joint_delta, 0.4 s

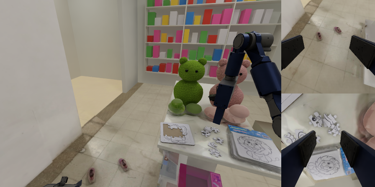R joints -6 81 81 -51 14 133 -50, 584 -329 77, 0 1 -100, 78 -63 0, 43. L joints -78 -88 105 -102 18 44 -22, 579 379 -350, 75 -1 -66, -1 -100 0, 86. Torso joints 461. Base. Camera 107 2 404, 91 0 -41, 0 -100 0

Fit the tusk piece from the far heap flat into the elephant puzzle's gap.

R497480457515555477424501 B500500500
